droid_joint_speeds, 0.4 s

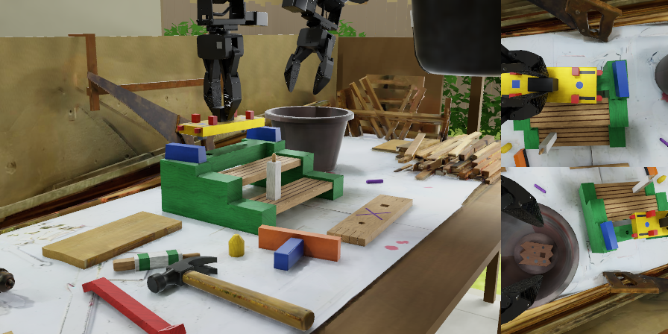R joints -77 -63 83 -96 -26 39 61, 492 -295 198, 8 33 -94, 97 -24 0, 81. L joints -88 17 -97 -88 18 65 -64, 489 32 184, -1 -4 -100, -100 9 1, 24. Camera -233 945 351, 56 -79 -23, -81 -58 0

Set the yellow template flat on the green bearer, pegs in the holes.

[0.00, 0.00, 0.00, 0.00, 0.00, 0.00, 0.00, 0.11, 0.12, -0.13, 0.07, 0.14, 0.01, 0.16, 0.12, 0.91]
